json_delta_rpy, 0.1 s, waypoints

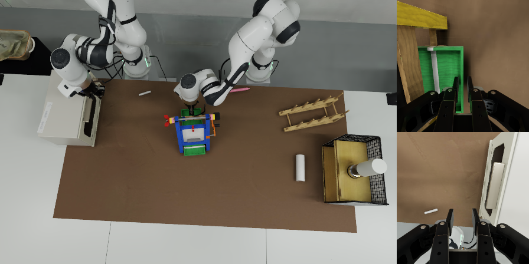R 398 -454 298, 0 0 -100, 6 -100 0, 32. L 348 -21 51, -1 -1 -100, -99 -12 1, 17. Camera 875 42 1449, -27 -1 -96, -4 100 0

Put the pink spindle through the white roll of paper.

{"right": {"position": {"x": -20.1, "y": 70.2, "z": -30.4}, "rotation": {"roll": 4.5, "pitch": -4.3, "yaw": 11.0}, "grip": 0.69}, "left": {"position": {"x": 0.4, "y": 0.6, "z": 47.8}, "rotation": {"roll": 0.0, "pitch": -0.4, "yaw": 0.0}, "grip": 0.18}}
